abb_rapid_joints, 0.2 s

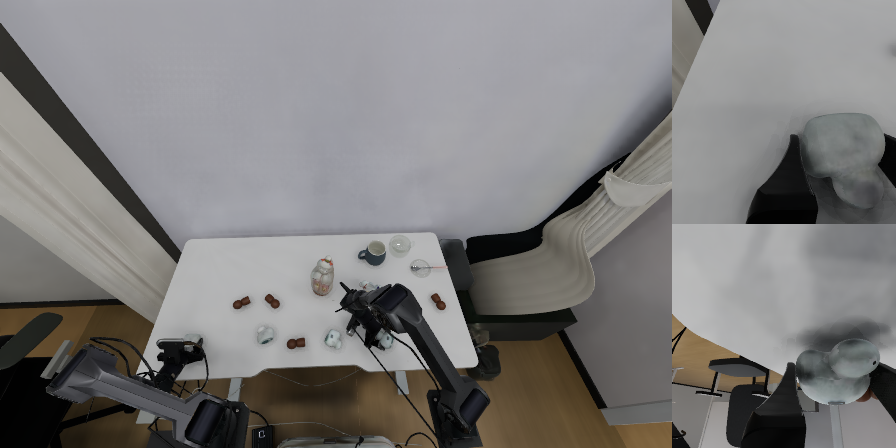R joints 36 147 -80 -15 66 -14, 235 -184 29, -35 -55 -76, 88 -48 -6, 62. L joints 72 149 -41 62 -61 16, 255 515 26, 81 -1 -58, -3 -100 -3, 63. Camera -54 11 1057, 63 -3 -78, -5 -100 1
T_ROB_R: MoveAbsJ [36.3,147.3,-80.1,-14.6,65.6,-14.2], vmax, fine, tool0;
T_ROB_R: g_MoveTo 62.2;
T_ROB_L: MoveAbsJ [71.5,148.6,-41.4,62.4,-60.6,16.4], vmax, fine, tool0;
T_ROB_L: g_MoveTo 63.2;

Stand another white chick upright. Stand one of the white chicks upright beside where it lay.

T_ROB_R: MoveAbsJ [38.1,139.2,-72.0,-18.5,60.1,-14.6], vmax, fine, tool0;
T_ROB_R: g_MoveTo 21.1;
T_ROB_L: MoveAbsJ [69.3,139.2,-37.1,62.2,-53.4,14.3], vmax, fine, tool0;
T_ROB_L: g_MoveTo 22.1;
